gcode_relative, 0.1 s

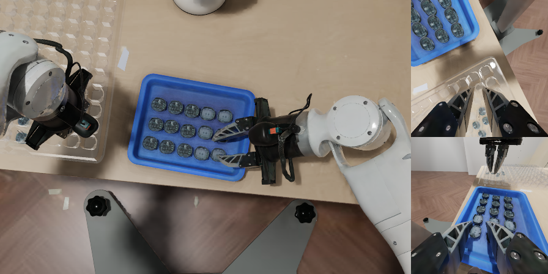R 427 -21 43, -10 81 -57, 99 12 0, 33. L 464 240 56, -3 -5 -100, -85 52 1, 14. Camera 296 19 869, 18 -1 -98, 5 -100 2

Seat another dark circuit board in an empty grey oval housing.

T1 G91 G1 X0.2 Y-0.3 Z-0.1 A0.0 B0.0 C0.0 S31.7
T2 G91 G1 X-1.4 Y12.6 Z-0.6 A0.4 B-0.4 C-7.9 S15.4
